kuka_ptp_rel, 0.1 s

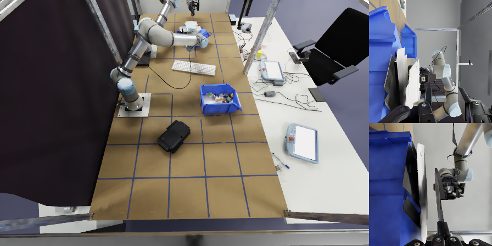R joints 126 -39 61 -15 39 86, 496 403 194, 5 100 -7, 2 7 100, 1. L joints -31 -155 -33 -177 52 91, 537 696 233, 15 -99 8, 4 8 100, 35. Camera 421 -1131 1018, 0 49 -87, 100 -1 -1

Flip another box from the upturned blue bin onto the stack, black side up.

R: PTP_REL {A1 -0.01, A2 -0.12, A3 -0.10, A4 0.21, A5 -0.01, A6 0.00}
R: GRIP(0.0)
L: GRIP(35.5)
